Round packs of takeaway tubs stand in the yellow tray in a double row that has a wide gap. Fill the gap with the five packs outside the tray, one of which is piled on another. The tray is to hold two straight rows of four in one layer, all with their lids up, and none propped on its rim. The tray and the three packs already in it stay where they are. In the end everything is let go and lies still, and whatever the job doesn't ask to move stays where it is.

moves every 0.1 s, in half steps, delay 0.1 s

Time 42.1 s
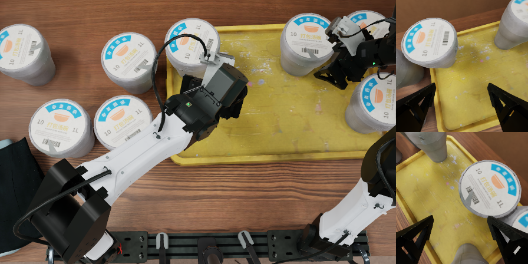C572 R574682352452582531559505580094 L506685337512575565597504476093

L428452499493494499500
L426454500493496499500
L426452500493498499500
L425458502492498500500
L427462503492498500500
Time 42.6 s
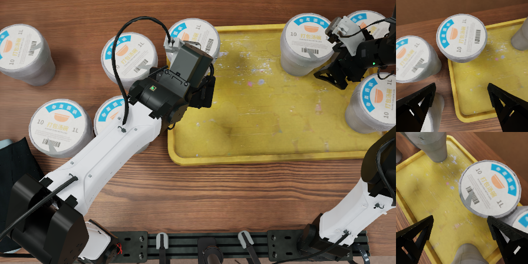C572 R574682352452582531559505580094 L489679339506581558599503485093

L427468503492498500500
L425474502490500499500
L427482503489500498500
L427488506487498499500
L431500504486498498500
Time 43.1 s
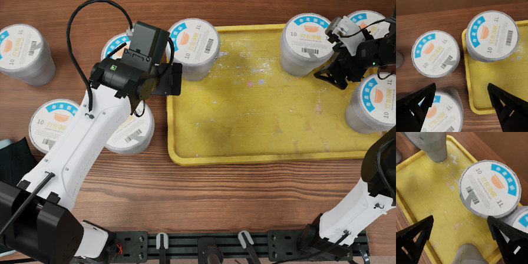C572 R574682352452582531559505580094 L470676341501587550600503494093

L441514505484500499500
L460526502484502499500
L473532500486504501500
L479530497487504499500
L479526497490504499500
